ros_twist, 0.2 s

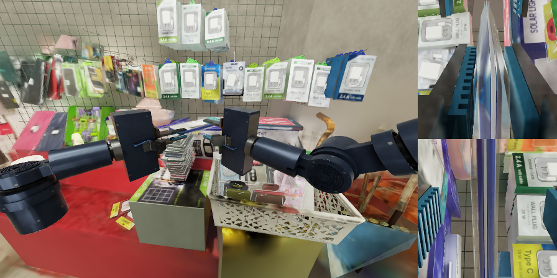R 563 14 551, 74 67 1, -1 -1 100, 45. L 529 88 548, 66 -75 0, 0 0 -100, 12. Base. Camera 138 3 690, 93 1 -38, 2 -100 0

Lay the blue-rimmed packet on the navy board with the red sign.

right_twist: {linear: {x: 0.050, y: 0.068, z: -0.021}, angular: {x: -0.01, y: 0.02, z: 0.02}}
right_gripper: {position: 0.045}
left_twist: {linear: {x: 0.000, y: 0.000, z: 0.000}, angular: {x: 0.00, y: 0.00, z: 0.00}}
left_gripper: {position: 0.001}
cmd_vel: {linear: {x: 0.000, y: 0.000}, angular: {z: 0.01}}
